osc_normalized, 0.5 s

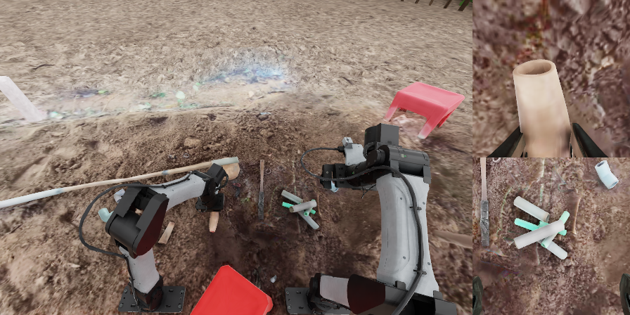R 271 -311 328, 45 1 -89, -2 -100 -3, 98. L 309 89 56, 11 -12 -99, -5 -99 11, 30. Camera -90 8 835, 66 -1 -75, 1 -100 2

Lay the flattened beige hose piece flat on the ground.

[0.000, 0.000, 0.000, 0.000, 0.000, 0.000, -1.00, 0.003, -0.247, -0.127, -0.057, 0.065, 0.010, 0.53]
